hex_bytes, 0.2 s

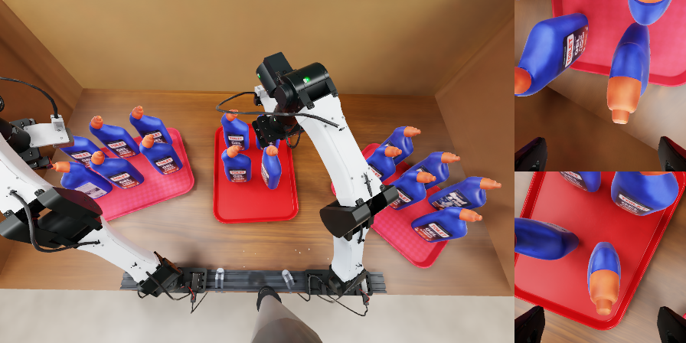R 50 530 352, -14 96 23, 90 3 43, 72. L -550 532 295, -20 96 19, 43 26 -86, 72. Camera 811, 1 91 42, 100 -1 0

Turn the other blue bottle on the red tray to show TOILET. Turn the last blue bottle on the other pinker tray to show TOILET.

7D87FE8B27F97837EC46D81582E8A277682980146D
